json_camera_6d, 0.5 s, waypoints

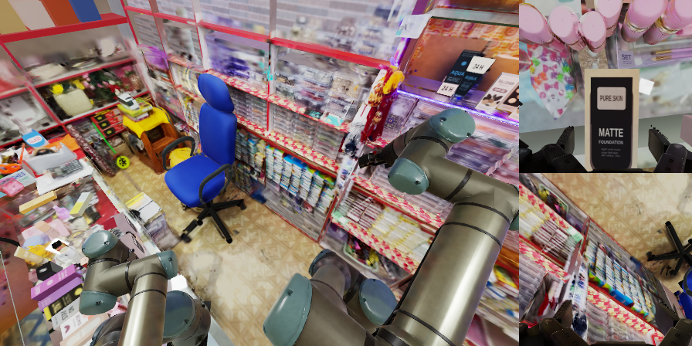R 402 -26 732, -2 24 97, -100 3 -3, 87. L -437 406 785, 0 69 73, -66 -55 52, 79. Camera 925, 1 -69 -73
{"right": {"position": [0.402, -0.026, 0.732], "rotation": [0.034, 0.971, -0.239, -0.999, 0.028, -0.027], "gripper": 0.087}, "left": {"position": [-0.437, 0.406, 0.785], "rotation": [-0.755, 0.475, -0.452, -0.656, -0.551, 0.517], "gripper": 0.079}}

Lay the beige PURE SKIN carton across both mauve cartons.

{"right": {"position": [0.402, -0.026, 0.732], "rotation": [0.034, 0.971, -0.239, -0.999, 0.028, -0.027], "gripper": 0.087}, "left": {"position": [-0.437, 0.415, 0.795], "rotation": [-0.755, 0.474, -0.453, -0.656, -0.549, 0.518], "gripper": 0.079}}
